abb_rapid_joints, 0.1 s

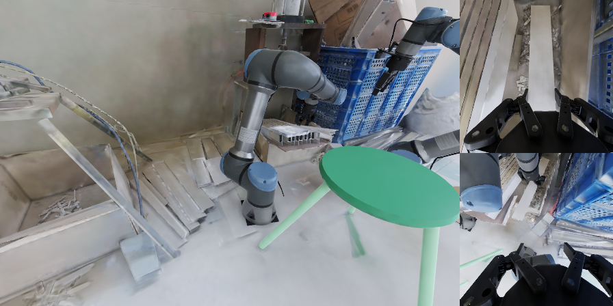R joints -51 -46 -103 -108 89 7, 241 -296 429, 18 11 -98, 51 -86 0, 87. L joints 34 -70 92 -115 -81 -67, 490 -106 158, 15 3 -99, 19 -98 0, 59. Camera -537 519 667, 83 -12 -54, -15 -99 0
T_ROB_R: MoveAbsJ [-51.3,-46.4,-103.3,-108.2,88.7,6.7], vmax, fine, tool0;
T_ROB_R: g_MoveTo 87.1;
T_ROB_L: MoveAbsJ [34.4,-70.4,92.4,-115.3,-81.3,-67.4], vmax, fine, tool0;
T_ROB_L: g_MoveTo 59.3;

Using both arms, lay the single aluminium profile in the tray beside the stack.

T_ROB_R: g_MoveTo 87.6;
T_ROB_L: MoveAbsJ [34.8,-69.7,92.6,-116.2,-81.3,-67.0], vmax, fine, tool0;
T_ROB_L: g_MoveTo 19.0;
